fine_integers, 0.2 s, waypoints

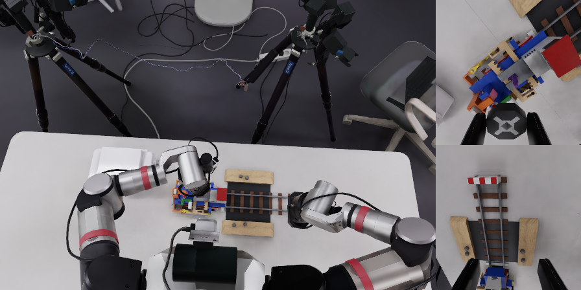R 262 -277 195, 8 11 -99, -100 3 -7, 61. L 337 73 191, 0 0 -100, -65 -76 0, 42. Camera 46 -34 1358, 37 2 -93, 5 -100 -1
26179,-27747,19526,-20957,21584,405,6089,33700,7327,19104,-29453,10851,77,4176

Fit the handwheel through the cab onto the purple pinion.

26189,-27718,19532,-20962,21564,413,6220,33423,5223,16674,-28998,11963,48,0
